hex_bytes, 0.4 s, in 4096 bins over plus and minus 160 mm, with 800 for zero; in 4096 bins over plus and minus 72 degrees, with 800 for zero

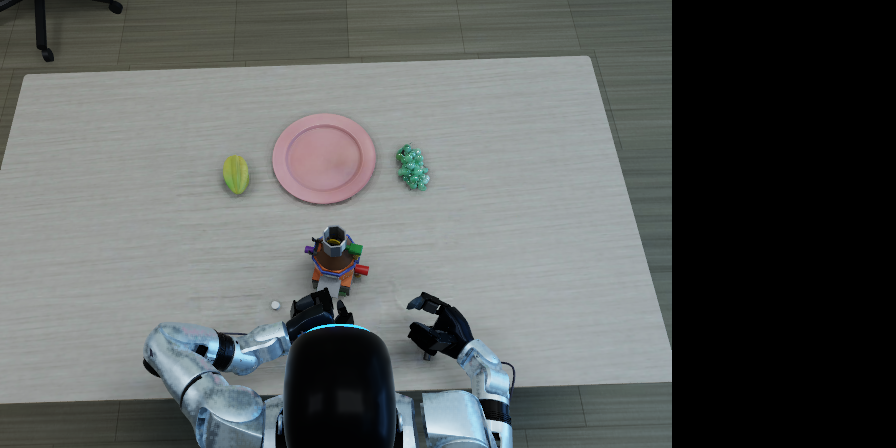R 128 928 203, -64 -72 25, -11 42 90, 35, tips -52 61 120, -51 103 127, -62 41 42. L -34 979 239, 13 61 78, 99 0 -17, 48, tips 8 58 134, 9 111 131, 45 43 58. Camera 1082, -1 92 38, 100 1 0

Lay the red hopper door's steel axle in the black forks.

80080080080080080092E80080080080080080080080080075670A6529276625F5B387ED86F7EF7EC7B67F3800800800
